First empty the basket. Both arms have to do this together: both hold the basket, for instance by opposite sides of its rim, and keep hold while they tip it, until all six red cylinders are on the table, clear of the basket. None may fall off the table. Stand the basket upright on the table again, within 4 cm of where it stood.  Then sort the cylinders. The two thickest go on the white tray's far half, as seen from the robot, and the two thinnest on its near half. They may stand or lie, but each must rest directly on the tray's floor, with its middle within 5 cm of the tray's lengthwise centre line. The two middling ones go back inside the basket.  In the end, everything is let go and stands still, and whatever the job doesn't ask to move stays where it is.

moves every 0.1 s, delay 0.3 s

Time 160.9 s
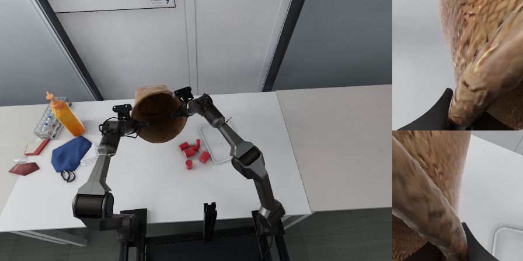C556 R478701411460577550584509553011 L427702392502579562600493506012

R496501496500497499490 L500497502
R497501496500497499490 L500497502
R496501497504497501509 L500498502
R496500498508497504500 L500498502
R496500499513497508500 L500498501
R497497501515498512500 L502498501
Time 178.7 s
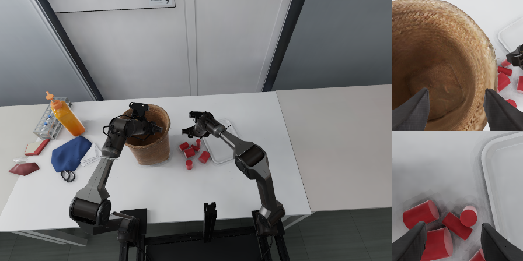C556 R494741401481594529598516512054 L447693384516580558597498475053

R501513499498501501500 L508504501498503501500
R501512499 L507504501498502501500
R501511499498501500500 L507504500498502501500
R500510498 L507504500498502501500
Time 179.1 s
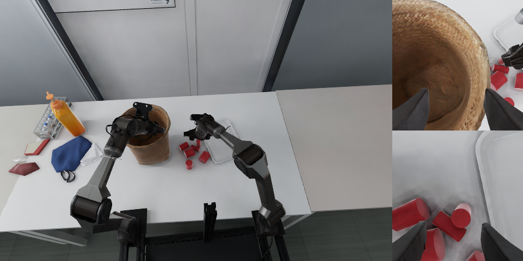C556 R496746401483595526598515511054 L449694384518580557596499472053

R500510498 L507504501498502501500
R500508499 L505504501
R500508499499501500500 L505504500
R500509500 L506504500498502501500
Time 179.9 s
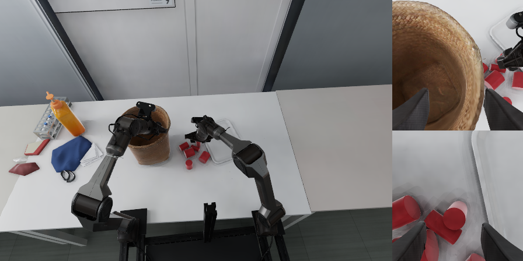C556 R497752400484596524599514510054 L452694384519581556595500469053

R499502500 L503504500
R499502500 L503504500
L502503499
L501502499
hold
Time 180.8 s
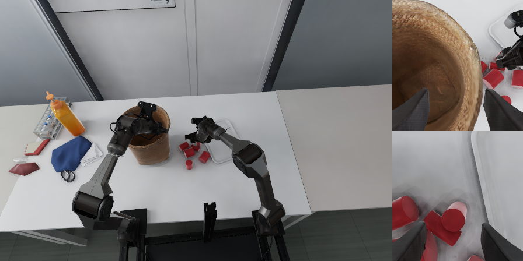C556 R497753400484596524599514510054 L453695385519582554595500468053

R500511503499500500495
R499513505
R498510504
R498508504
R498506504
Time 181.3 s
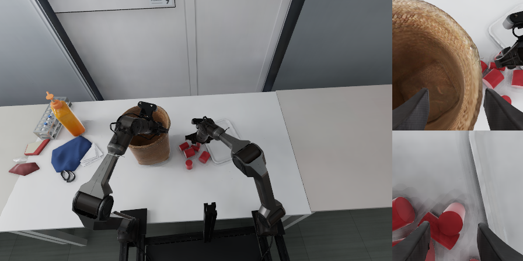C556 R497756400485596523599513509046 L453695385519582554595500468053

R497506504
R498505504
R498505504
R498505504
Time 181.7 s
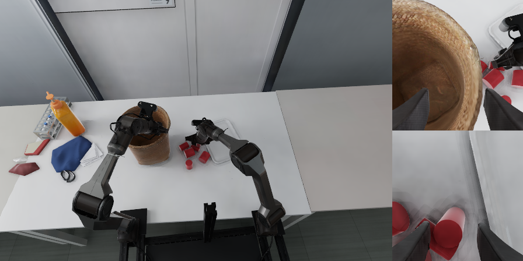C556 R497759401485596522599513509046 L453695385519582554595500468053

R498504504
R498501503
R498499502
R499498502
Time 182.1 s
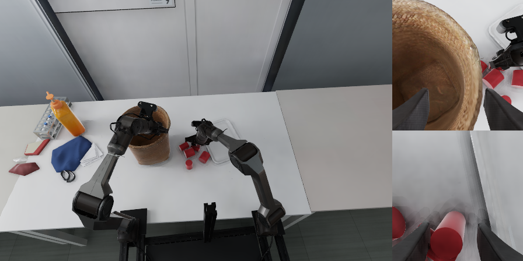C556 R497762401485596522599513509046 L453695385519582554595500468053

R499498502
R498498502
R499498502
R499498502
R499498501
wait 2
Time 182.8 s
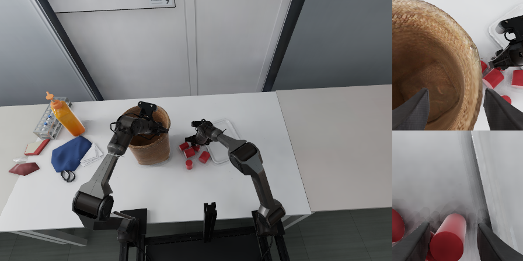C556 R497763402485596522599514509046 L453695385519582554595500468053

hold
R500499500500500500460 L510501494499502501500
R500500500500500500460 L521502487498504501500
R500500500500500500469 L529506481497505502500
R500500500500500500477 L532510478496505502500
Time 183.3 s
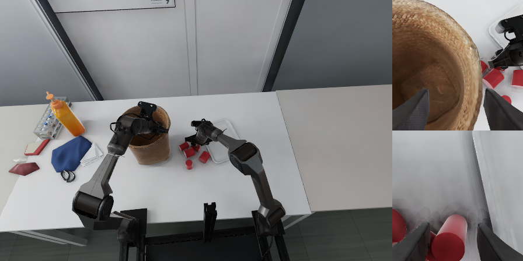C556 R496762402484596523599514510039 L453695384519582554594500467054

R500500500500500500477 L529511480495504502500
R500500500500500500477 L527518481494504502500
L526524481494504503500
L524525483494504503500
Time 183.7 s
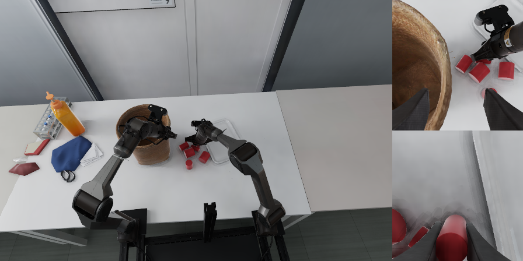C556 R496762402484596523599514510024 L463696379521584551592500460054

R501489499 L521532485494504504500
R502479498 L520536488494504504500
R502475497 L517533491495503503500
R507470496 L515536493495503503500
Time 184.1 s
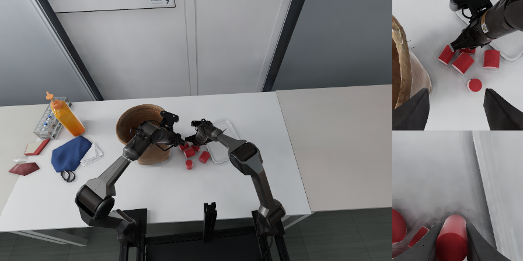C556 R496762402484596523599514510024 L473702373522587544589500455054

R512468495501499500490 L513539495495502503500
R511476496 L509531497496502502500
R523486496500497497490 L508532497496501502500
R535495495499495495490 L507534497496502502500
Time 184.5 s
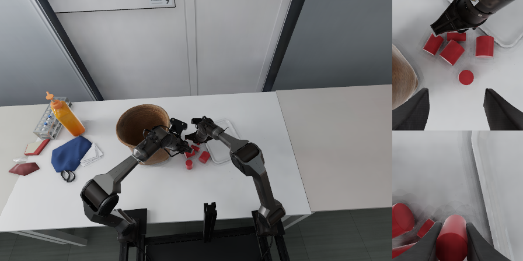C556 R497755402484596523599514510024 L479713370520591537587500451054

R531499495499496496490 L506527498497501502500
R533501496499496496490 L505529498497501502500
R536501497500496496490 L505531498497502502500
R527500498500497497490 L503524498
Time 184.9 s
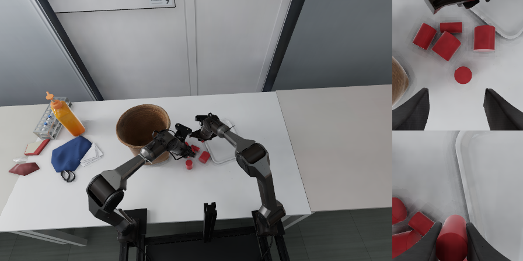C556 R504750402485596524598512513024 L481723369518593532586501449054

R527501499501497497490 L502524498497501501500
R529502499501497497490 L502526498497501501500
R533503499501496497490 L503529498497502501500
R534503500501497497490 L502531497497502501500
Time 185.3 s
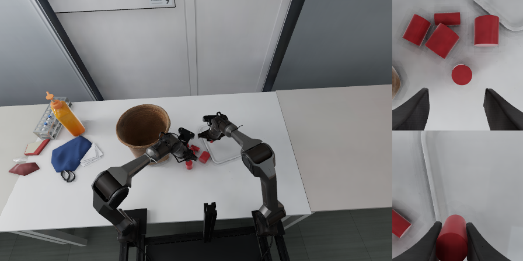C556 R515751402488597522598508517024 L482731369516594529585502448054

R531503500501496497490 L502528497497502501500
R528503499501496497490 L502526498497501501500
R526504498501496497490 L501522498497501501500
R524504498501496497490 L501521498
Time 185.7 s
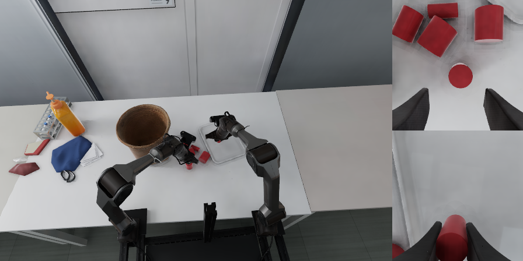C556 R525752403491597522598505520024 L483740369515596526584501446054

R520507499501497498490 L500518498498501501500
R516509499501497498490 L500517498
R510507499 L500512498
R505508499 L500510498498501500500
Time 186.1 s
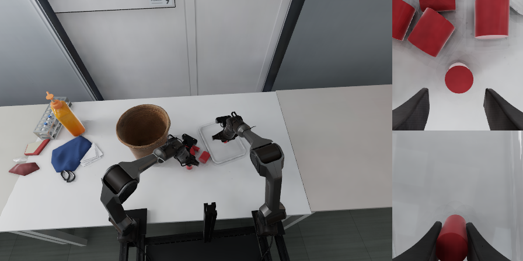C556 R534754403493597523597502525024 L483746369514596523584501445054

R502510499 L500509497
R501511498 L500509497
R501511497 L499507498
R501511497 L499506499
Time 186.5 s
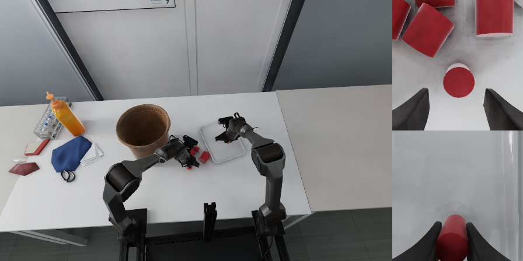C556 R537756403493597524596500527024 L484749369513597522583501444054

R501512497 L498507498
R501512497 L498507498
R501511497 L498507498
R500508497 L499506498
